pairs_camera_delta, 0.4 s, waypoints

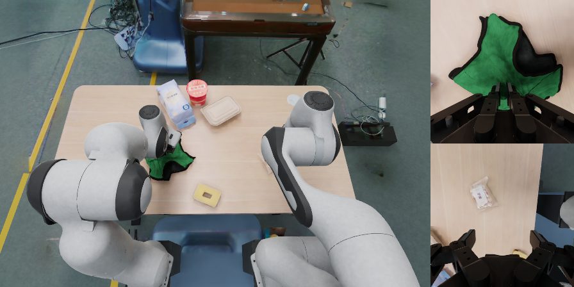R 243 37 877, 0 43 90, 3 90 -43, 85. L -228 34 1120, -2 43 90, -35 84 -41, 10. Camera 1105, 2 -42 -91

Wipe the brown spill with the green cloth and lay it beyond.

L: position x=+53 y=+19 z=+27 rotation rx=+0.5 ry=-2.5 rz=-5.4 grip=-10
